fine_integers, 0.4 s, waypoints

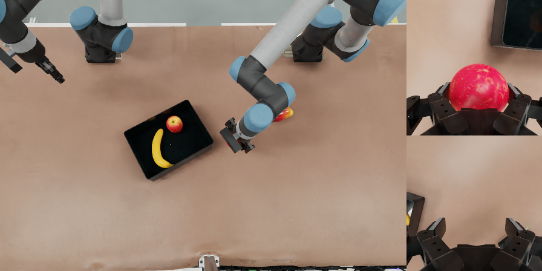R 335 -535 344, 2 -2 -100, -66 -75 0, 85. L 522 118 153, -7 -11 -99, -81 -57 12, 76. Camera 808 -20 1087, -31 1 -95, 1 100 1
33528,-53536,34387,29280,-11014,370,8490,52214,11848,15263,26754,-13912,-136,7579

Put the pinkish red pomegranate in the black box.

33520,-53533,34373,29281,-11014,364,8490,50368,-5181,15227,27053,-12249,-97,3564
